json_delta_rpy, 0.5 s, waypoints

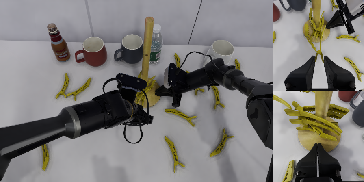R 416 -82 23, 7 72 -69, 100 -7 3, 0. L 296 13 105, 43 -17 -89, -33 -94 2, 23. Camera 1 4 695, 53 0 -85, 2 -100 2

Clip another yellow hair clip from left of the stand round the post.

{"right": {"position": {"x": -4.6, "y": -5.0, "z": -15.8}, "rotation": {"roll": -1.5, "pitch": 1.1, "yaw": -0.1}}, "left": {"position": {"x": 4.3, "y": -4.8, "z": 5.9}, "rotation": {"roll": 0.2, "pitch": -1.0, "yaw": 0.5}, "grip": 0.00}}
